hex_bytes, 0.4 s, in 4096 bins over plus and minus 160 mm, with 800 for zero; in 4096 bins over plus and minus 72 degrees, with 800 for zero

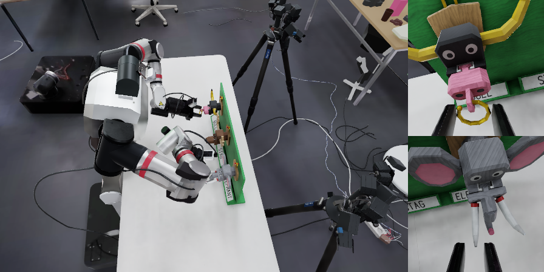R -13 1073 568, 51 86 -7, -9 -3 -100, 20. L -32 1115 946, 91 41 8, 0 20 -98, 40. Camera 1285, 0 82 57, 100 0 0

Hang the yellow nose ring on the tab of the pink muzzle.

800800800800800800C3F7FE8057FF7FF80B71FFFF
